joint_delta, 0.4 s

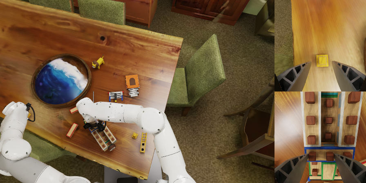R joints 11 -105 -18 -66 -1 -47 67, 362 192 137, 2 3 -100, -58 81 1, 45. L joints -19 -30 69 -52 -162 24 25, 468 693 82, 28 41 -87, 83 -56 0, 38. Camera 55 -39 1285, 41 -1 -91, -4 -100 -1

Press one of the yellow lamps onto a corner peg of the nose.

R500499499501502499500487 L526489492515484489500499
